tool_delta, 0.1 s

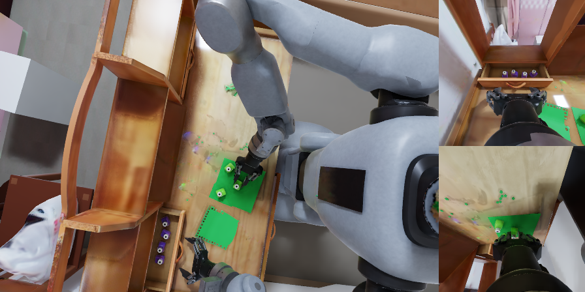R 66 972 -89, -30 72 -63, 90 0 -43, 24. L -126 955 -319, -66 74 11, 17 0 99, 101. Camera 992, 0 100 4, 100 0 0

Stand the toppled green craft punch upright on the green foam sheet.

R501499501500500500488 L500500500500500500501
